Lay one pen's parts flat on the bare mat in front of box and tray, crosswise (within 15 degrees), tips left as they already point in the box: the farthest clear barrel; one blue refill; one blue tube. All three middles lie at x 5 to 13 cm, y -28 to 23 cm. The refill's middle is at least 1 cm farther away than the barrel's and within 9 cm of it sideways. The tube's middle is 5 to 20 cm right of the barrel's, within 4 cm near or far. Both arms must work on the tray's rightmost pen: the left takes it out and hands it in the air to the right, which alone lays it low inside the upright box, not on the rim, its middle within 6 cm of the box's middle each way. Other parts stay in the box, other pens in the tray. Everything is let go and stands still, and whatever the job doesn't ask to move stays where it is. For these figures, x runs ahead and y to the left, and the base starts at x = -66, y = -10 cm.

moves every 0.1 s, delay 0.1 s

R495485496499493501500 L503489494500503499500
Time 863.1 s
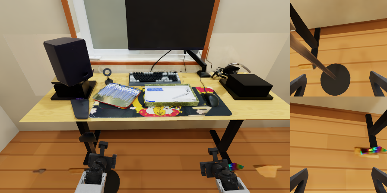C536 R591690358509565576599484501090e584654209 L446682365492559580599514500089e453655212 E500536

R495468492498487502500 L508474489501506497500
R497456491498485502500 L509466485501507497500
R505455491498486501500 L506467485501507497500
R501458490498485501500 L507469485500507497500
R498458490498484501500 L507469484500507497500
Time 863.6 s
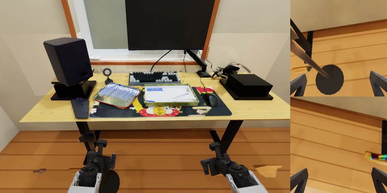C536 R585675354487568572597492525090e598651208 L449671359503559580599508490089e449654208 E500536

R498458490498484501500 L507468484501507497500
R496458491498484502500 L507468484501507497500
R497457492498485501500 L506469485501507498500
R497456493498485501500 L507468486501507498500
R499464495497486497488e576449525 L506469488498506499491
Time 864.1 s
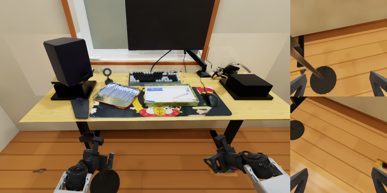C536 R580656348464570561586500551090e621642212 L453656351516558580598502479089e440652203 E500536

R502472495495486493488e589430533 L504471490496506500491
R504475495492485489482e594412544 L503473493494505502480
R505473494490483487488e596395554 L501473492490506505485e351429536
R508469494489481484481e593381562 L499468490486507506477e344411550
R512467493487480482488e588369568 L498463489483507508486e342395562
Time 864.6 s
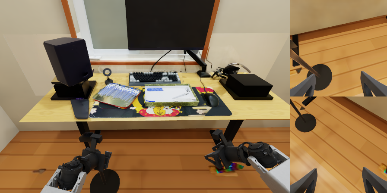C536 R575649346456574550576501565061e641627221 L455649348522561576596498474060e423647205 E500536

R517465492486479480481e580359571 L496460485479508509478e342378571
R521464490484478479488e572351573 L493459482476508511486e346363578
R525463488482476477481e565342575 L489457479473508512477e352350583
R529461485480475475489e558333577 L484455476470508514485e360337586
R535458485480478475495e555327573 L479456475471506515493e371334581
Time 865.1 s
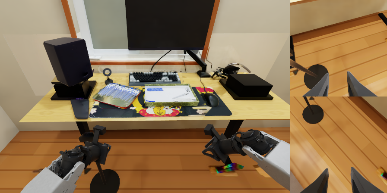C536 R568644347455580540565498576028e652611235 L460640349528565571594496467021e400634217 E500536

R541454485480482474500e551319569 L472456475472504515500e385339573
R547450484480485474500e548312564 L466457475473502516500e398344564
R553454485481487475500e546322556 L460465476476500515500e411357552
R559460486483490476500e544334547 L457473478480498514500e424373541
R563466485483492477500e542344539 L458480480482497513500e436388531
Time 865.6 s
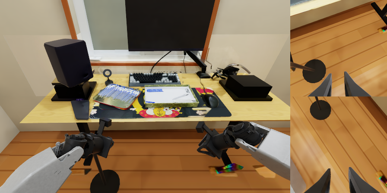C536 R561640346454583532555498583025e656601246 L464633348530574560591496459017e382615232 E500536

R566469485484494478500e540353532 L459484482486496511500e446402523
R569470487485496479500e537362525 L462485486489495509500e456415517
R571471489486498481500e535370519 L466486490492495507500e465429512
R570473490487500482500e533380514 L472487493495496506500e473443509
R569474491488501483500e531389509 L479488497497497504500e480456506
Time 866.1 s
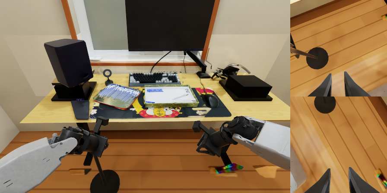C536 R560638345458587526549498587025e658590253 L458632344524583551592498460017e370594238 E500536

R567476492490502485500e528399505 L486488500499498503500e486468506
R565470493490503485500e525393506 L492482502e491478507
R561464493490504485500e522388508 L498477502500500502500
R557459494491504485500e520390506 L501477500499501501500
R554455495492504487500e517390505 L503478500498502501500e497479510
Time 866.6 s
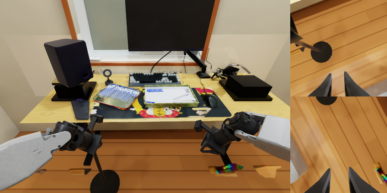C536 R564637343463591520546499589025e661577257 L453627343519585548593499463017e366582240 E500536

R552457496492505486500e514394505 L501484500e496472508
R550458496492506486500e512399504 L501481501499501501500
R547457496493504489500e510401503 L498476503499501502500
R544461497493506487500e508405503 L499479502e499463504
R541462500495505489500e506412503 L500482500e499460505
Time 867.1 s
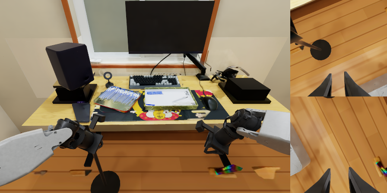C536 R566637342468593515545501589025e661568260 L454629343520587544592499461017e365581243 E500536

R537470501495506488500e503423505 L500483501
R531474501497504491500e502433505 L498475505500500501500
R525483501497505491500e499445507 L498482503
R516482503498503494500e497455507 L501483499498501501500
R505480505499501495500 L504488498e501466505
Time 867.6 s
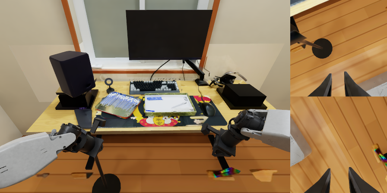C535 R576641343478597511550501587025e662558264 L452635345518588543592500462017e365579245 E500536

R496475505 L503484499e501464507
R496484500499500497500 L502485500
R498483499499500496500 L501473507501500501500
R498481498499499499500 L501476503499501502500
R498483499499500497500 L504483500
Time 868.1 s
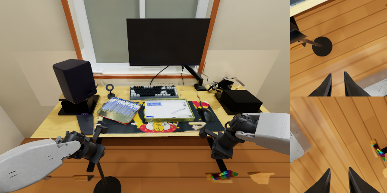C536 R576648343481598510548501588025e661560268 L452646341516590541593500463017e367581243 E500536

R500484501500500498500e495473506 L503485500499501501500e503465507
R499486501499501495500e493471509 L503488499e503461507
R498483499499500497500e493469509 L502481501498501500500e503459508
R497486499498501496500e492470510 L501476508
R498483500499500497500e493469509 L502473508501501500500
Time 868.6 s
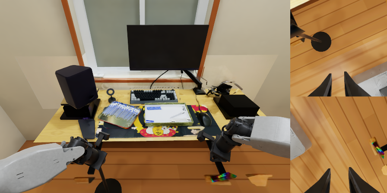C535 R576653344484598509550500587025e658562269 L452653343516592536592499460017e366580250 E500536

R498486500498501496500e492471509 L503484501
R497483499499500498500e492469508 L504484498498501501500
R498485500499500496500e491471509 L503488498
R498483499e492470508 L503486498e505466506
R498486500499501496500e491471509 L503489497e505466505
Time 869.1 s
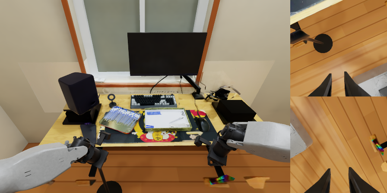C536 R577659342487599507549501587025e658563271 L454657342515592537592500461017e369579250 E500536

R498482499498501495500e492470508 L501484498498502501500
R498480499499499498500e492469507 L503472507499501501500
R498482499498500496500e491470508 L503478505
R498482500499500498500e491470508 L504482500499502501500
R497486499498501495500e490472509 L503487499e507468506
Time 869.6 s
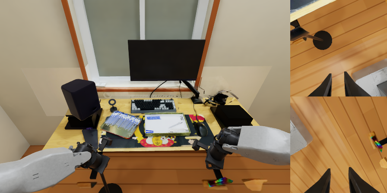C535 R578669340490599505550501587025e656569271 L455668341514593533592500460017e372583251 E500536

R498483500499500497500e491471508 L502484498498501500500e506466507
R498486499498500495500e489473509 L502486499
R498483500499500497500e490471507 L503477505500501501500
R497486499498501496500e489473508 L504482504
R497483499499500497500e490471507 L504483500499501501500
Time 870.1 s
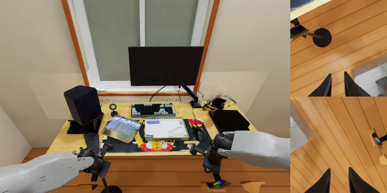C536 R576678341493600503550501587025e650574275 L452677342514594530591500459017e371585256 E500536

R497485499499500496500e489473508 L503488499
R498482499e490472507 L502486497498502500500
R498486500499500496500e488474508 L502490496
R498483500498500495500e489472507 L502485497498501501500
R498486500499500496500e491479505 L502487499
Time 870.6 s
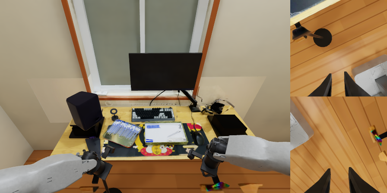C536 R575685342497600501550500587025e647577278 L452684343513595529591500459017e373587259 E500536

R497489500499501497500e495485503 L504490499
R497492500 L504495498e503495498
R497494499e501497499 L503496496e500502496
R498495500e504501497 L503501493
R498496499e506503496 L502502493e497503500
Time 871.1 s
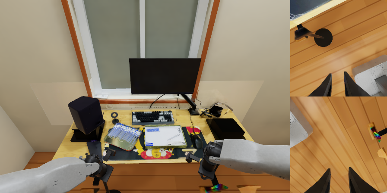C535 R572694341500600500550500587025e640583279 L448693340512595528591500459017e372594256 E500536

R499497500e507506496 L503495503e496507499
Re507507496 L502494506e496509499
Re507508496 L502498502e496509499
Re508508496 L500501498e495509498
Re508508496 L499501498e495509498
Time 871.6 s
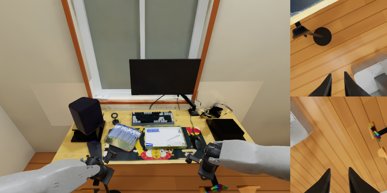C535 R576693341500600500551500586025e643581279 L454693342513595528591500458017e376592260 E500536

Re508507496 Le495508498
Re508507496 Le495508498
Re508507496 Le495508498
Re508507496 Le495508498
Re508507496 Le495508498
Re508507496 Le495508498
Re508507496 Le495508498
Re508507496 Le495508498
B505499500
B510498500
B515497500
L500498500 B518496500
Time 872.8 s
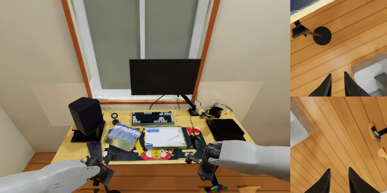C535 R576694341500600500551500586025e643582280 L453693342513595527591500458018e376592261 E500536

R500498500 L500498500 B519496500
R500498500 L500498500 B520496500
L500498500 B520496500
L500498500 B520495500
L500498500 B520495500
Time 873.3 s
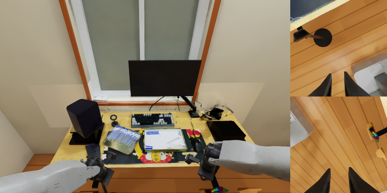C536 R576696343500600500550500587025e644583282 L453695342513595527591500459018e377594260 E500536

R500498500 L500498500 B520495500
L500498500 B520495500
L500498500 B520495500
R499498500 L500498500 B520495500
L500498500 B519496500
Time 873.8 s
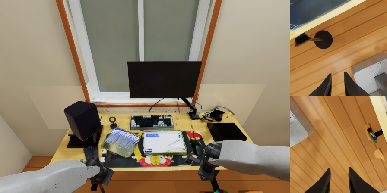C535 R573693342500600500551500586025e641581281 L451693343513595527591500458018e374592261 E500536

L500498500 B519496500
L500498500 B519496500
L500498500 B520495500
L500498500 B520495500
R500498500 L500498500 B520495500
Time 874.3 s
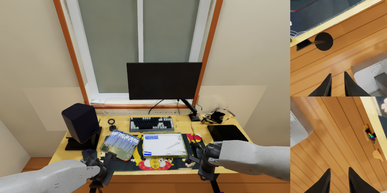C535 R575696342500600500550500586025e643584281 L452695342513595527591500458018e375594260 E500536

R500498500 L500498500 B520495500
R501498500 L500498500 B520495500
L500498500 B520495500
R500498500 L500498500 B520496500
R500498500 L500498500 B520496500
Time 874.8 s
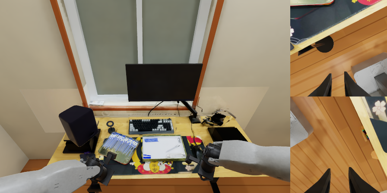C535 R574696341500600500551500586025e642583280 L452695343513595527590500457018e374594262 E500536

L500498500 B520496500
L500498500 B520495500
R500498500 L500498500 B520495500
R500498500 L500498500 B519495500
B519495500
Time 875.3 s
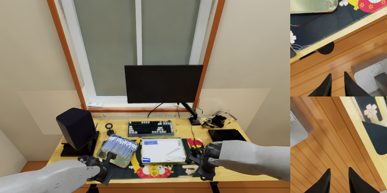C536 R575695340500600500551500586025e643583278 L453694341513595527590500457018e375593260 E500536

R500498500 L500498500 B519495500
R500498500 L500498500 B520495500
R500498500 L500498500 B520496500
R500498500 L500498500 B520496500
L500498500 B520496500
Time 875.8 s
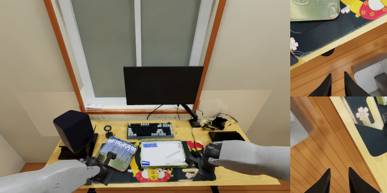C536 R576690341500600500550500586025e645578280 L454690341513595527591500458018e377589259 E500536

B520495500
L500498500 B520495500
R500498500 L500498500 B520495500
R500498500 L500498500 B520495500
R500498500 L500498500 B520495500
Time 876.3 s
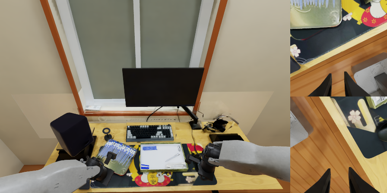C536 R576696340500600500551500586025e643584279 L453695341513595527591500458018e376594259 E500536

R500498500 L500498500 B520495500
L500498500 B520495500
R500498500 L500498500 B519496500
R500498500 B519496500
L500498500 B519496500
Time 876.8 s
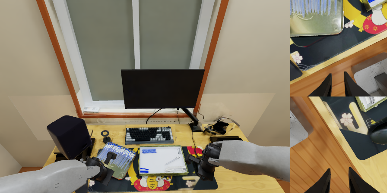C536 R575696344500600500550500587025e644584283 L453696343513595527591500459018e376595261 E500536

L500498500 B520495500
R500498500 L500498500 B520495500
R500498500 B520495500
R500498500 L500498500 B520495500
L500498501 B520495500
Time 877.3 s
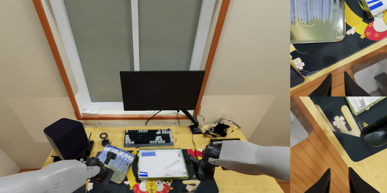C535 R574693343500600500550500586025e642581282 L451692343513595527591500458018e374591261 E500536

L500498500 B520495500
R500498500 L500498500 B520496500
R500498500 L500498500 B520496500
L500498500 B520496500
L500498500 B520495500
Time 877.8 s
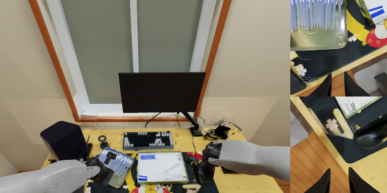C535 R576695342500600500551500586025e644583280 L453694342513595527591500458018e376593260 E500536

R500498500 L500498500 B519495500
R500498500 L500498500 B519495500
L500498500 B519495500
R500498500 L500498500 B520495500
R500498500 L500498500 B520495500
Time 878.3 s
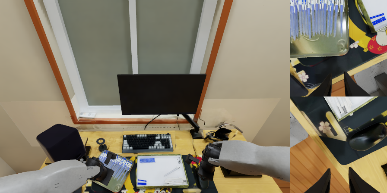C536 R573694340500600500551500586025e640582278 L450694341513595527590500457018e373593260 E500536

L500498500 B520496500
L500498500 B520496500
R500498500 L500498500 B520496500
B520495500
L500498500 B520495500
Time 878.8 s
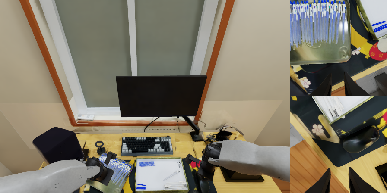C535 R573695337500600500551500586025e641583276 L451694337513595527591500458018e374593255 E500536

L500498500 B520495500
L500498500 B520495500
R500498500 L500498500 B520495500
R501498500 L500498500 B520495500
R500498500 L500498500 B519495500
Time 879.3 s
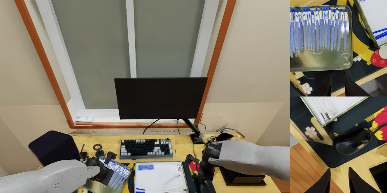C536 R578694337500600500551500586025e645581276 L455693338513595527591500458018e378592256 E500536

R500498500 L500498500 B519496500
L500498500 B519496500
R500498500 L500498500 B520496500
R500498500 L500498500 B520495500
R500498501 L500498500 B520495500
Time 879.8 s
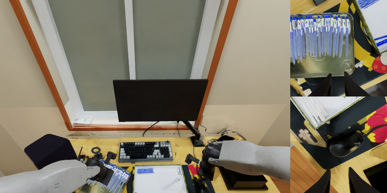C536 R575698342500600500550500587025e643586282 L453697342513595527591500459018e376596260 E500536

L500498500 B520495500
R500498500 L500498500 B520495500
R500498500 L500498500 B520495500
R500498500 L500498500 B520495500
R500498500 L500498500 B520496500
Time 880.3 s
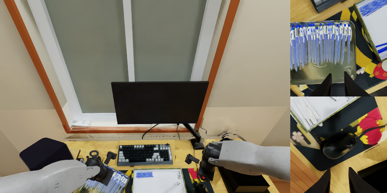C536 R571700341500600500551500586025e639588279 L449699341513595527591500458018e371598259 E500536

L500498500 B520496500
R500498500 L500498500 B515497500
L500498500 B510497500
R500498500 L500498500 B505498500
L500498500
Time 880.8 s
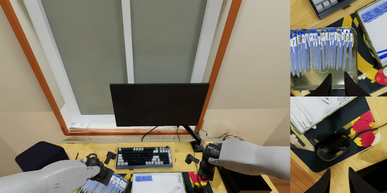C535 R573691340500600500550500587025e642579279 L451691339513595527591500459018e374590257 E500538

R500498500
R500498500 L500498500
R500498500 L500498500 E500633
R500498500 L500498500 E500633
R500498500 L500498500 E500589
L500498500 E500521
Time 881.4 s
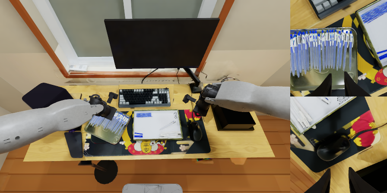C557 R577690341500600500550500587025e645578280 L455690341513595527591500458018e378589258 E500558

R500498500
R500498500 L500498500
R485501498500498501500
R471504496501496502500
R461507493501494502500
R457507491500494503500 L500498500
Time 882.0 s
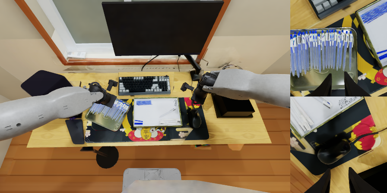C562 R565688341500600501548499587025e636576281 L448686342513595527591500458018e371585260 E500563

R458506492500494503500
R461506494500494502500 L500498500
R462506494500495502500e481516507 L500498500
R460506494501495502500e481518505 L500498500
R464509491500495502500 L500498500
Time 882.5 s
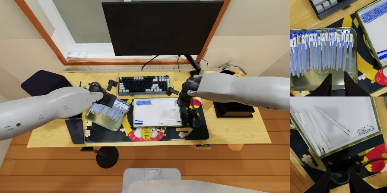C562 R545691338494600502540501592025e626582286 L448686342513595527591500458018e371585260 E500563

R465509490500494501500
R464508493500494501500 L500498500
R461506495501495502500e478517504 L500498500
R460505495501495502496e478519502 L500498500
R463509489500495502500 L500498500
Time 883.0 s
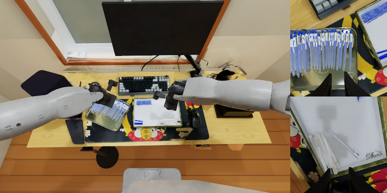C562 R527695336491600503532500595025e616590290 L448686342513595527591500458018e371585260 E500563

R464510488499494501500 L500498500
R463507493500494502500e476518501 L500498500
R461506495501494502500e475520498 L500498500
R463508491500496502500 L500498500
R464510487499495501500
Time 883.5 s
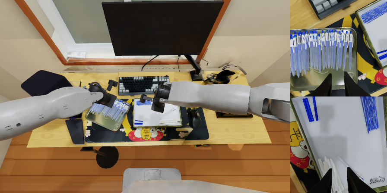C562 R509699334487599504523499597021e605598291 L448686342513595527591500458018e371585260 E500563

R462508491500495502500 L500498500
R461506494501494502500e472515499
R461505493501494502500e472516497 L500498500
R462508490500495502500
R463508490499495502500
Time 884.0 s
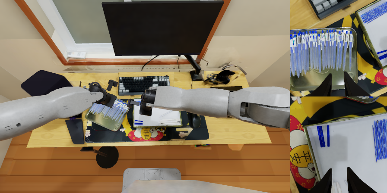C562 R491703330484599503514499599021e592605292 L448686342513595527591500458018e371585260 E500563

R476503495500497501500 L500498500
R486508498e486511493
R493517499500499500500e488515489 L500498500
R497523497 L500498500
R497520493 L500498500
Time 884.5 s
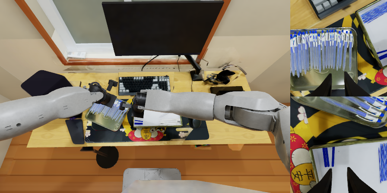C562 R482708329482598503511499599021e583610290 L448686342513595527591500458018e371585260 E500563

R494510496500499500500 L500498500
R494506499 L500498500
R497505500e496509490
R500505502e497510489
R501509497 L500498500
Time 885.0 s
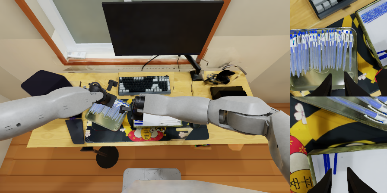C562 R480714329482598503509499600021e579614288 L448686342513595527591500458018e371585260 E500563

R503512493
R501508496
R498502500 L500498500
Re498504494
R499498501e500503495
